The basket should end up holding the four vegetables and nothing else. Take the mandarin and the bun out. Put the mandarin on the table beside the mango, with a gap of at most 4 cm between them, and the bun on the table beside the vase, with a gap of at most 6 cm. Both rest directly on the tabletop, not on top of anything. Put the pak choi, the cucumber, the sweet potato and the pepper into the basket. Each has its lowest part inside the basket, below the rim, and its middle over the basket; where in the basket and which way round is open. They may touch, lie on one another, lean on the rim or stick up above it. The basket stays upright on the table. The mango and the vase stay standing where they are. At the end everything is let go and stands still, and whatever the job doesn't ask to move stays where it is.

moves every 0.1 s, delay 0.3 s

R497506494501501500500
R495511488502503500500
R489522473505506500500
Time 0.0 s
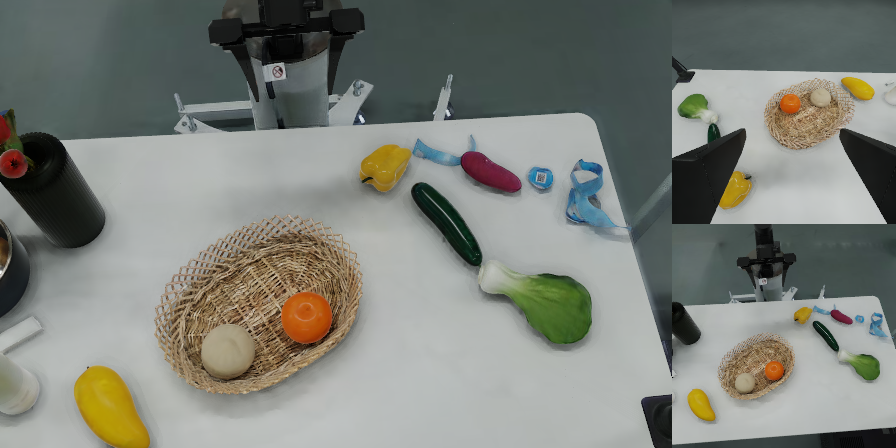C563 R487673383507563422400501491087

R484531463508507500500
R480539454509509499500
R480542450509509499500
R479543449510509500500
R479543449510508500500
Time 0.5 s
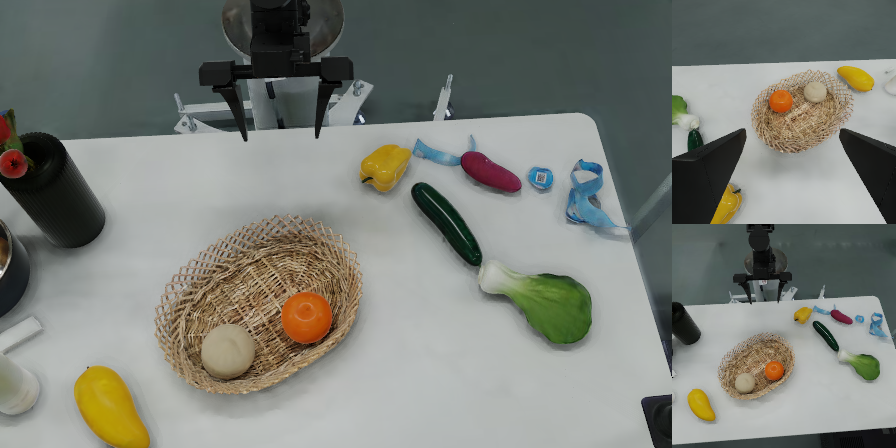C563 R482684372501569428400501500086

R479542449510508500500
R479543448510508499500
R480539452509507499500
R482535456508506500500
R488525469506504500500
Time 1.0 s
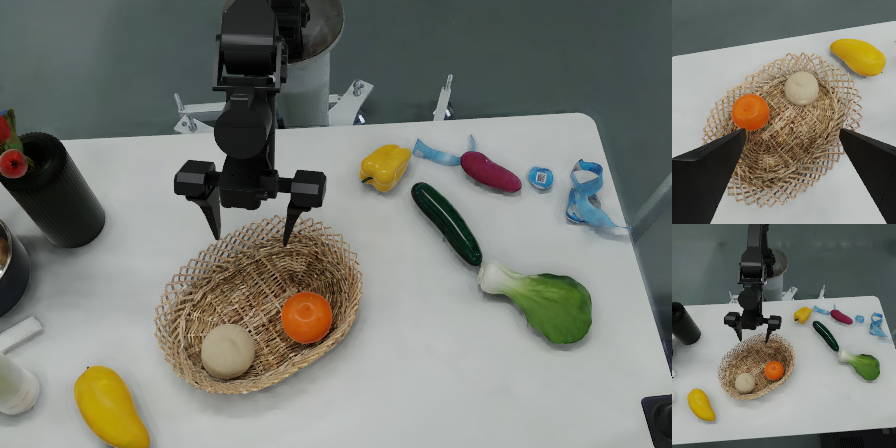C563 R470709344491582444401501517086

R492516479504503500500
R496506490
R499502497
hold
hold
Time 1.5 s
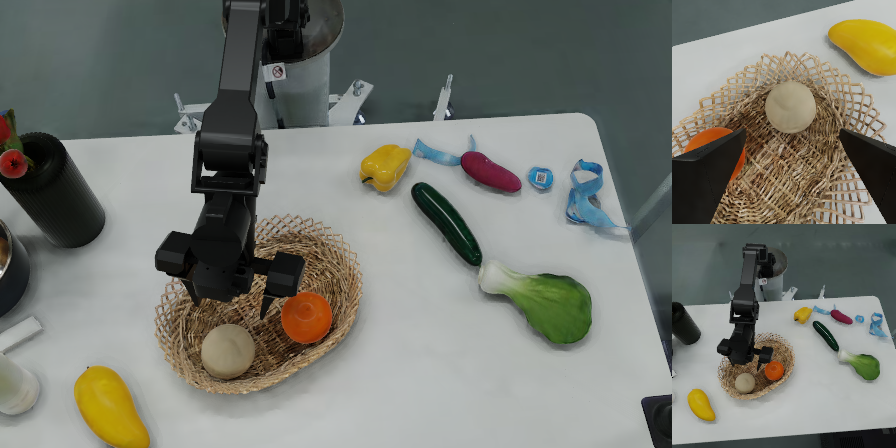C563 R464722330488588453403500523086

hold
hold
hold
hold
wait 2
R499504497
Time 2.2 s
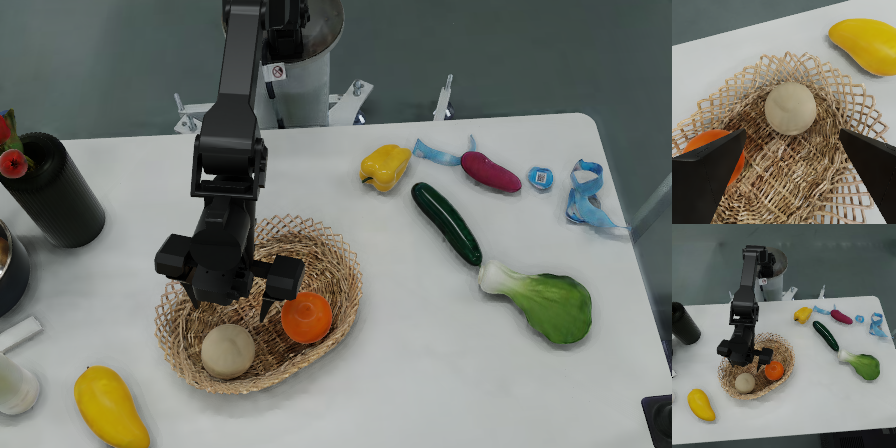C563 R464722330488588453403500523086

R499509493
R497521487
R496528483
R496528485
R497524487
R498519490
R498515491
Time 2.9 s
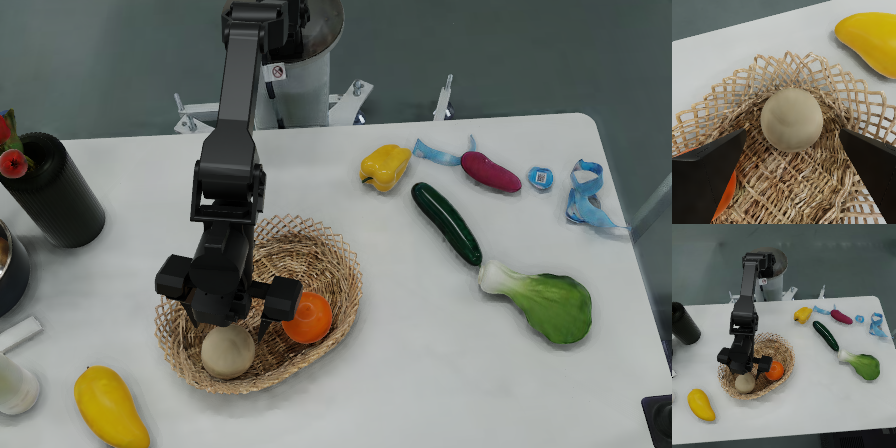C563 R463731324488588453403499524086

R498511494
R499507496
R500504498499500500460
R500502499499500500460
R501501500500500500460
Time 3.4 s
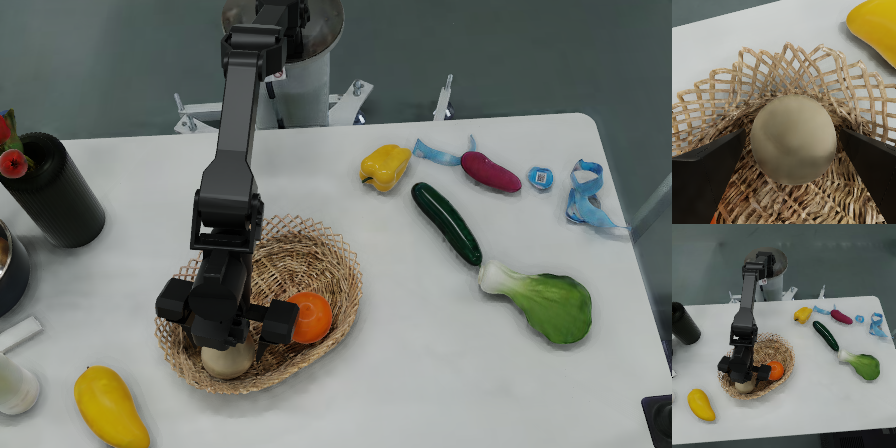C563 R462737321488587453403499524086

R501500500500500500460
R500500500500500500460
R500501500500500500460
R500494500499500500490
R500488501497500500490
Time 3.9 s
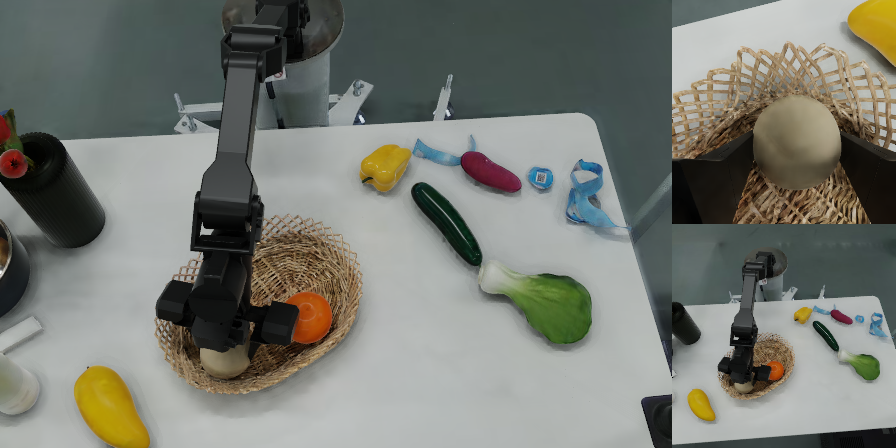C563 R462738320488587452403500524062

R500471501495500501490
R500458500494500501490
R500460500494500501490
R501469500494500500490
R500486500
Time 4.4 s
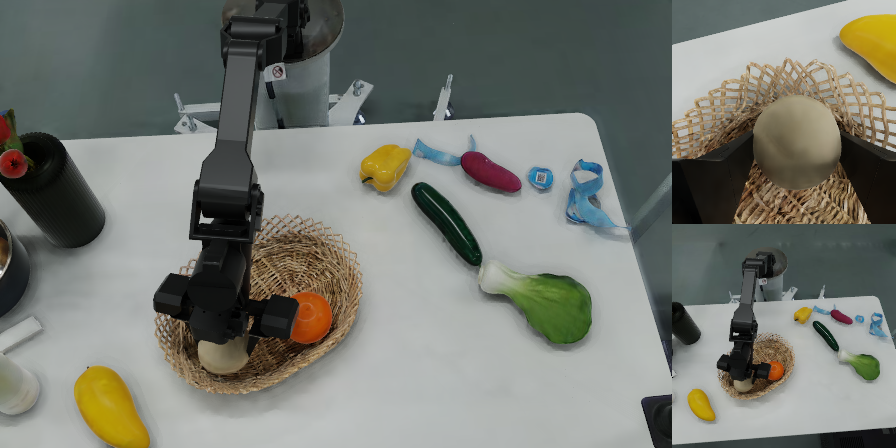C563 R462728320487584448403500524062

R500497500
hold
hold
hold
hold
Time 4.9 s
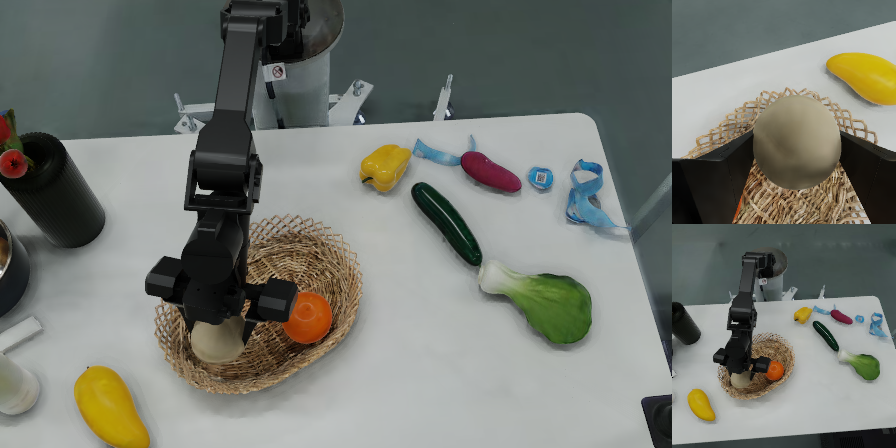C563 R462721320487582444403501524062

R496501508501501500490
R489500515
R477501531502505500490
R470501544502507500490
R463502555502510500490
R461502558502511500490
R459501560503512499490
R459501561503513499490
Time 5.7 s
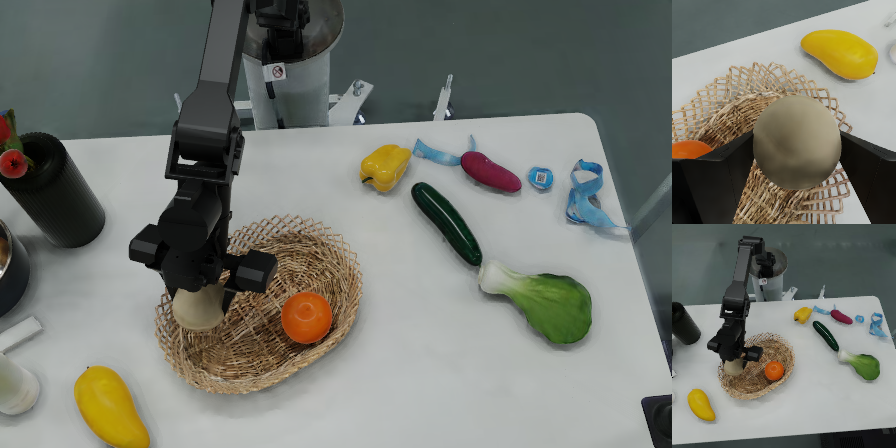C563 R451721337483583448405501532062

R460504559503513499490
R462505555502513500490
R470517545502511499490
R477528534502509499490
R487538519502505499490
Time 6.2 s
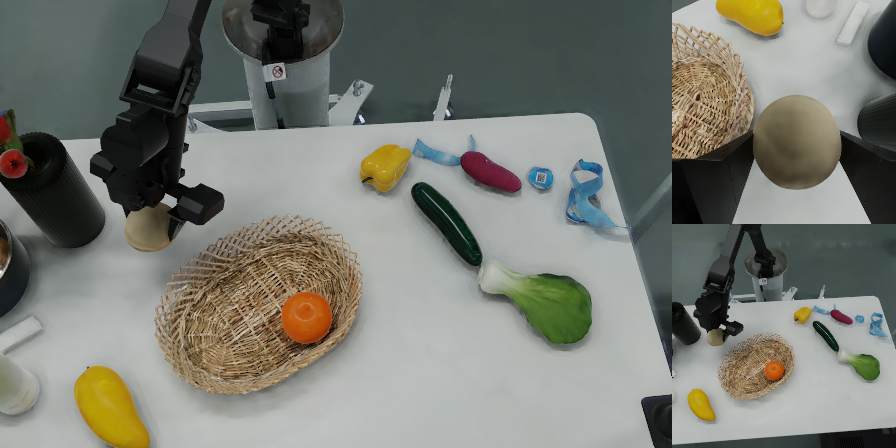C563 R433722364474586455414500551062

R492541511502503499490
R497535505
R498528503
R499517500
R499510500
